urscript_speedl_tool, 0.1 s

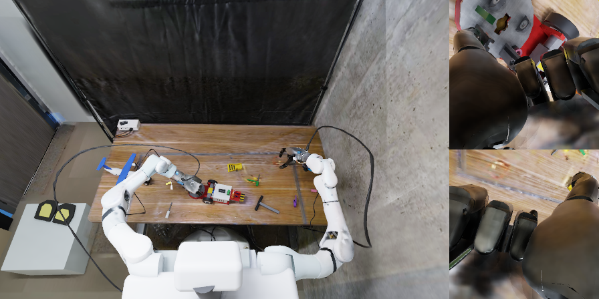R 338 1125 665, -34 94 -5, -15 -10 -98, 66, tips -35 -124 241, -33 -202 243, -7 -144 142, 13 -146 138, 32 -150 128. L -155 1322 578, 5 97 26, 98 0 -21, 53, tips -38 138 234, -39 204 235, -12 152 144, 5 158 133, 24 162 123. Camera 1373, 2 83 55, 100 -2 0

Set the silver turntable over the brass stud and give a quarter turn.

speedl(in_tool([0.000, 0.000, 0.000, 0.00, 0.00, 0.00]), a=5) # right
rq_move(73) # right
set_thumb([0.000, 0.000, 0.000]) # right
set_index([0.000, 0.000, 0.000]) # right
set_middle([0.000, 0.000, 0.000]) # right
set_ring([0.000, 0.000, 0.000]) # right
set_little([0.000, 0.000, 0.000]) # right
speedl(in_tool([-0.006, 0.012, 0.017, -0.02, 0.01, -0.01]), a=5) # left
rq_move(228) # left
set_thumb([0.000, 0.000, 0.000]) # left
set_index([0.000, 0.000, 0.000]) # left
set_middle([0.000, 0.000, 0.000]) # left
set_ring([0.000, 0.000, 0.000]) # left
set_little([0.000, 0.000, 0.000]) # left
